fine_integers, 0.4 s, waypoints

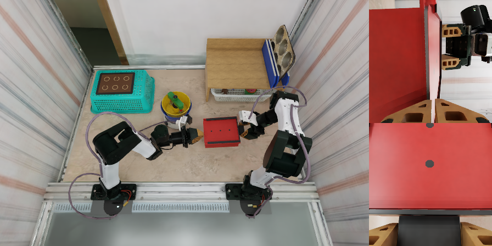R 240 -277 152, -1 62 -78, 100 0 -1, 44. L 222 -93 142, 16 -99 1, 1 1 100, 0. Camera -168 -28 960, 48 1 -88, 0 -100 -1
23963,-27703,15230,-18346,-18262,-6264,4389,22231,-9303,14250,15537,1329,1140,0

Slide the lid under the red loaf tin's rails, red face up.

23795,-26956,15421,-18161,-18393,-6201,0,21971,-9428,14258,15595,1384,1091,0
